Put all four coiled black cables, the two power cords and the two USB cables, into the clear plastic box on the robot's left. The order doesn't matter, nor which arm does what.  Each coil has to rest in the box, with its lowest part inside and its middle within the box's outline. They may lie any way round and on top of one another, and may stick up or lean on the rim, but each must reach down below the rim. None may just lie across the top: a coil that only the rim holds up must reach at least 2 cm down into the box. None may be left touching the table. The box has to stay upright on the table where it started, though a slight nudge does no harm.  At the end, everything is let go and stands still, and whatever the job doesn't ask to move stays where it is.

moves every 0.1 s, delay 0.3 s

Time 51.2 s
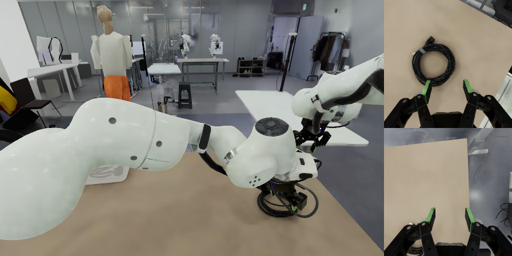C526 R619615427503598520600499491061e591515303 L574625366538589525555500416066e441545308

L506502498
L503501499
hold
hold
hold
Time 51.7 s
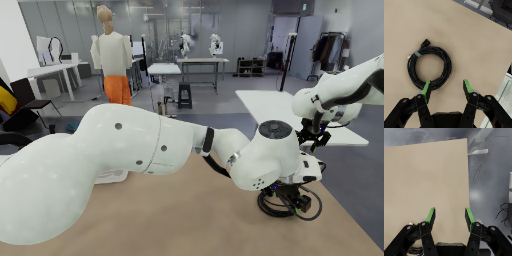C526 R619615427503598520600499491061e591515303 L577626365539589524553500415066e443547308

hold
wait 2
L503506502
L506512503
L512523507500498500500
L516529509
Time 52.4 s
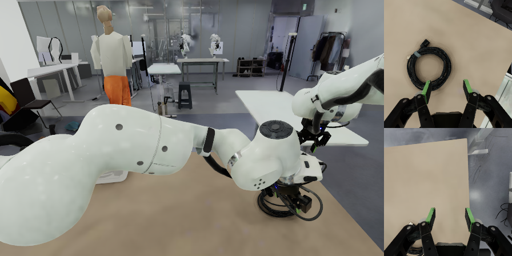C526 R619615427503598520600499491061e591515303 L577626365538589524553500415066e444550308

L517529509
L514526509
L510517508
L507513506
L504507502500500500460
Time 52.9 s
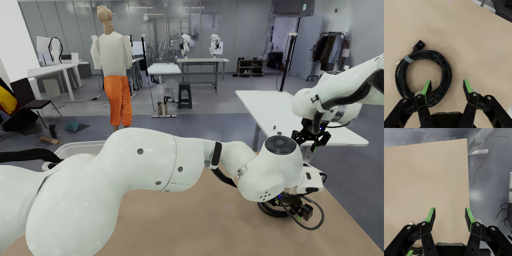C526 R619615427503598520600499491061e591515303 L583640369538589524554500416066e450561309

L502504501500500500460
L501501500500500500460
L500501500500500500460
L500501500500500500460
L500502499500500500463
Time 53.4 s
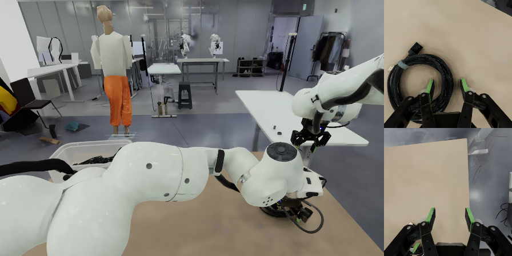C526 R619615427503598520600499491061e591515303 L585643370538589525554500416046e452568309

L500502499500500500471
L500502500500500500473
L500489500500500500473
L500476500500500500473
L499455500
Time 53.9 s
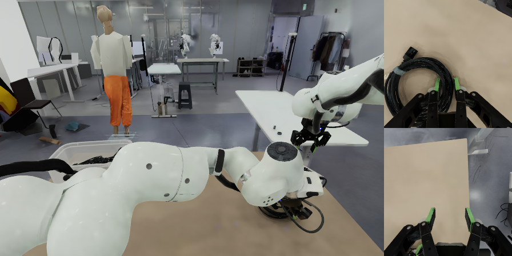C526 R619615427503598520600499491061e591515303 L585643370538589525554500416027e452566309

L499446500
L499467499
L500492500
L502505500
L502498502
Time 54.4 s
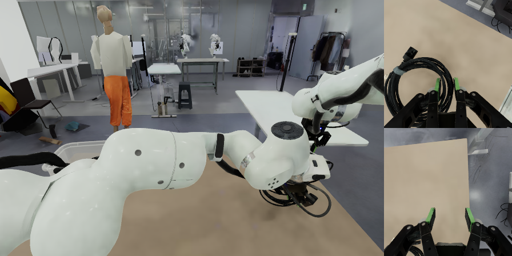C526 R619615427503598520600499491061e591515303 L585625370537589525554501416027e451561308

L501494501
L500497500
hold
hold
hold
